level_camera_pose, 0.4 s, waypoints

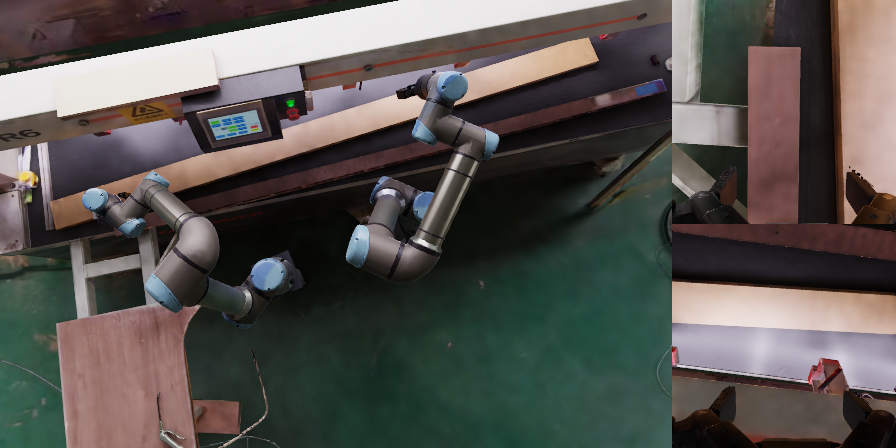R 253 1308 653, -17 88 44, -93 0 -36, 88. L -775 1635 287, -4 100 2, -26 -3 97, 88. Camera 1701, 0 99 15, 100 0 0
R563827413483588544407500464088 L306909322496600502474497597088

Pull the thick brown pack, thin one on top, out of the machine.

L306914317501600500474500597087
